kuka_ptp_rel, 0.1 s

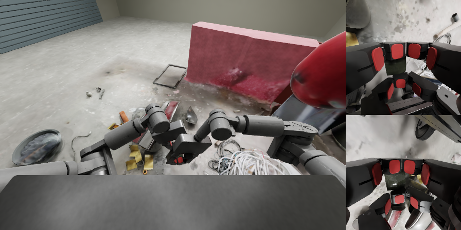R joints 157 -84 0 88 77 -67 71, 383 -15 219, -11 36 -92, -12 92 38, 1. L joints -119 -115 148 -70 -15 88 -75, 501 -46 215, 10 -29 -95, 12 -95 30, 0. Torso joints 56. Base. Camera 136 2 995, 64 0 -77, 0 -100 0

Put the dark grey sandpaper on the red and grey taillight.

R: PTP_REL {A1 -0.51, A2 -1.03, A3 5.40, A4 -0.73, A5 -0.61, A6 -4.65, A7 0.51}
R: GRIP(0.0)
L: PTP_REL {A1 -4.95, A2 0.15, A3 0.50, A4 1.80, A5 -4.87, A6 0.29, A7 0.29}
